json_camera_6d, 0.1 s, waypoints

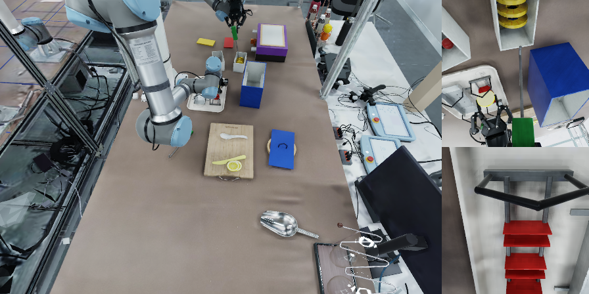R -23 -379 1406, 4 8 100, -100 -8 5, 57. L 85 -702 1370, -3 100 3, 95 4 -31, 26. Camera 994, 1 -57 -82
{"right": {"position": [-0.023, -0.379, 1.406], "rotation": [-0.087, 0.993, -0.076, -0.995, -0.083, 0.050], "gripper": 0.057}, "left": {"position": [0.085, -0.702, 1.370], "rotation": [0.312, -0.016, 0.950, 0.950, 0.035, -0.311], "gripper": 0.026}}

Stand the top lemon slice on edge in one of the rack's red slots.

{"right": {"position": [-0.023, -0.376, 1.410], "rotation": [-0.090, 0.993, -0.072, -0.995, -0.086, 0.049], "gripper": 0.017}, "left": {"position": [0.085, -0.702, 1.370], "rotation": [0.314, -0.012, 0.949, 0.949, 0.038, -0.313], "gripper": 0.000}}
